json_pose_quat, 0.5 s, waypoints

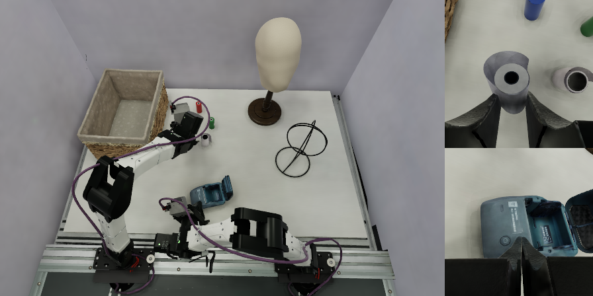R 184 60 58, 98 -4 -22, 7 -89 45, 0. L 439 127 98, 74 17 -65, 22 -98 0, 26. Camera -134 -28 991, 51 1 -86, 2 -100 0
{"right": {"position": [0.184, 0.060, 0.058], "rotation": [0.161, 0.761, 0.173, 0.604], "gripper": 0.000}, "left": {"position": [0.439, 0.127, 0.098], "rotation": [0.045, -0.902, -0.102, -0.417], "gripper": 0.026}}

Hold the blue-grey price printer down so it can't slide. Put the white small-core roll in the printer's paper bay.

{"right": {"position": [0.180, 0.056, 0.029], "rotation": [0.159, 0.787, 0.182, 0.568]}, "left": {"position": [0.352, 0.077, 0.130], "rotation": [-0.023, -0.970, -0.087, -0.226], "gripper": 0.010}}
